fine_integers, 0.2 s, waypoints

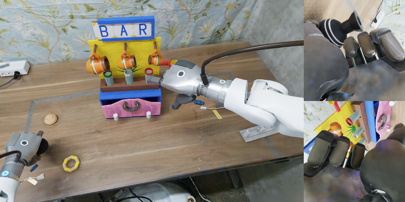R 473 -93 301, 47 5 -88, -76 -49 -44, 92, tips -68 -109 234, -70 -222 234, -22 -139 139, -2 -145 133, 13 -153 127. L 478 400 79, 35 37 -86, 93 -5 36, 60, tips -58 136 219, -62 213 220, -21 150 135, -3 156 125, 14 163 110. Camera 108 26 793, 57 -12 -82, -20 -98 0
47275,-9336,30101,-24179,13963,-5647,9158,-6769,-10865,23417,-6966,-22213,23378,-2161,-13949,13947,-190,-14471,13345,1269,-15330,12653,47825,39990,7922,-21115,-21544,-8285,6044,-5849,13637,21935,-6155,21317,21991,-2060,15047,13527,-296,15649,12541,1422,16335,11003

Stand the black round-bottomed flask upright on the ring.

46260,-11656,32430,-23097,14854,-1538,9357,-6759,-10894,23426,-6943,-22161,23396,-2160,-13948,13949,-188,-14466,13351,1269,-15330,12653,46693,38007,8170,-20738,-19910,-9683,1748,-5849,13636,21935,-6153,21313,21992,-2060,15047,13527,-292,15643,12555,1420,16340,10997
